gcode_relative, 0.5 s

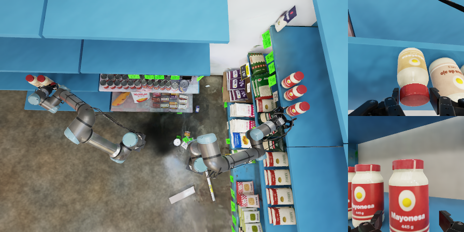R 527 -715 473, 76 -65 0, -65 -76 0, 87. L 210 1094 115, 59 30 -75, -44 90 1, 52. Camera -18 -3 1656, 21 2 -98, 33 -94 5

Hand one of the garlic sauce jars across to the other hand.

T1 G91 G1 X20.2 Y-16.8 Z-0.8
T2 G91 G1 X27.3 Y9.2 Z-4.5 A0.0 B0.0 C0.0 S12.1
